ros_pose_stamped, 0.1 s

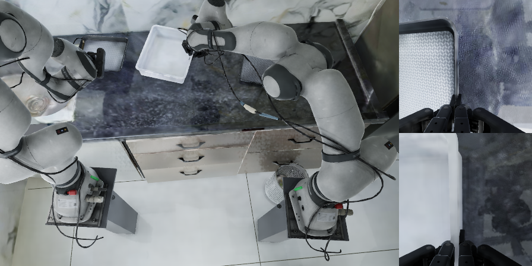R 626 55 80, 6 28 -96, -17 -94 -28, 5. L 524 490 82, 44 -3 -90, -90 2 -44, 4. Camera -280 -11 1125, 44 1 -90, 5 -100 1
right_pose: {position: {x: 0.6263, y: 0.0553, z: 0.0803}, orientation: {x: -0.986, y: 0.090, z: -0.016, w: 0.141}}
right_gripper: {position: 0.0052}
left_pose: {position: {x: 0.5238, y: 0.4901, z: 0.0821}, orientation: {x: -0.677, y: 0.700, z: -0.170, w: 0.152}}
left_gripper: {position: 0.0037}

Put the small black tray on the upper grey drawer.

right_pose: {position: {x: 0.6116, y: 0.0387, z: 0.0863}, orientation: {x: -0.965, y: 0.223, z: -0.027, w: 0.135}}
right_gripper: {position: 0.0000}
left_pose: {position: {x: 0.4874, y: 0.4855, z: 0.1012}, orientation: {x: -0.751, y: 0.615, z: -0.151, w: 0.184}}
left_gripper: {position: 0.0000}
